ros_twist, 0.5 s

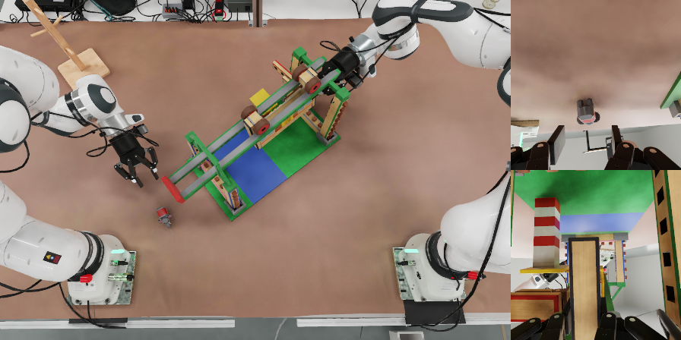R 494 -158 205, -59 76 -25, -79 -61 0, 32. L 240 378 80, -71 -42 -56, 42 -89 14, 54. Camera -87 15 1036, 35 1 -94, -1 -100 -1

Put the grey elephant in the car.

right_twist: {linear: {x: 0.000, y: 0.000, z: 0.000}, angular: {x: 0.00, y: 0.00, z: 0.00}}
right_gripper: {position: 0.000}
left_twist: {linear: {x: -0.044, y: -0.014, z: -0.027}, angular: {x: 0.12, y: 0.08, z: 0.07}}
left_gripper: {position: 0.054}
